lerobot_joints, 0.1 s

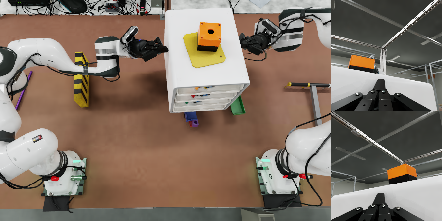R joints -26 36 26 -112 72 57 -133, 430 -286 385, -48 72 50, 82 57 -3, 0. L joints 32 79 -78 -111 -54 117 129, 405 25 396, -43 -73 52, -86 51 1, 0. Camera -98 20 1039, 36 0 -93, -1 -100 -1
{"right_j1.pos": -25.5, "right_j2.pos": 35.5, "right_j3.pos": 26.2, "right_j4.pos": -111.9, "right_j5.pos": 72.4, "right_j6.pos": 57.2, "right_j7.pos": -133.2, "right_grip.pos": 0, "left_j1.pos": 31.8, "left_j2.pos": 79.2, "left_j3.pos": -77.7, "left_j4.pos": -110.6, "left_j5.pos": -54.0, "left_j6.pos": 117.3, "left_j7.pos": 129.4, "left_grip.pos": 0}

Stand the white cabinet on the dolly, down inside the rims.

{"right_j1.pos": -25.0, "right_j2.pos": 32.9, "right_j3.pos": 28.3, "right_j4.pos": -112.0, "right_j5.pos": 74.7, "right_j6.pos": 56.4, "right_j7.pos": -132.7, "right_grip.pos": 0, "left_j1.pos": 24.7, "left_j2.pos": 79.8, "left_j3.pos": -80.0, "left_j4.pos": -105.8, "left_j5.pos": -57.3, "left_j6.pos": 121.9, "left_j7.pos": 130.8, "left_grip.pos": 0}
